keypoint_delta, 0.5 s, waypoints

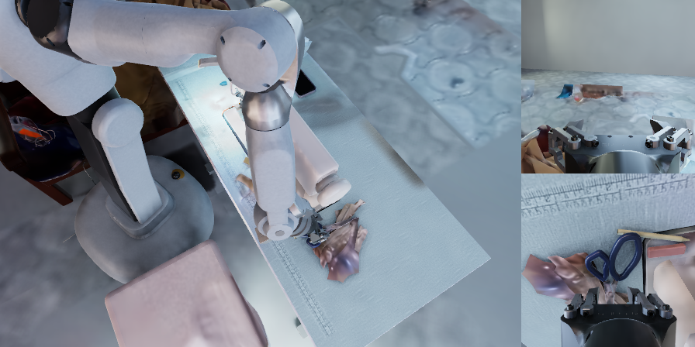R 171 903 301, 49 85 20, -33 -3 94, 43. L -305 743 1177, 72 29 63, 66 1 -75, 102. Camera 945, -1 89 46, 100 1 0

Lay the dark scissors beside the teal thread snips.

R508510502501499492498501501
